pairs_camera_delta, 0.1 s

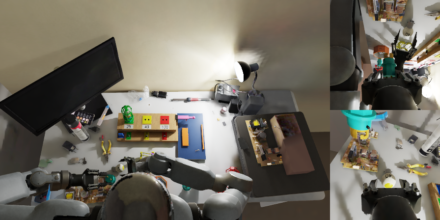R -236 306 1272, -72 22 66, -11 -97 20, 65. L -244 309 1083, 84 12 53, -15 -89 43, 34. Camera 1305, 2 -44 -90

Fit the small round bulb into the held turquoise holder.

R: position x=-2 y=+1 z=+2 rotation rx=-0.5 ry=+0.0 rz=+0.1 grip=-39 | L: position x=+0 y=+0 z=+0 rotation rx=+0.0 ry=+0.0 rz=-0.1 grip=-34
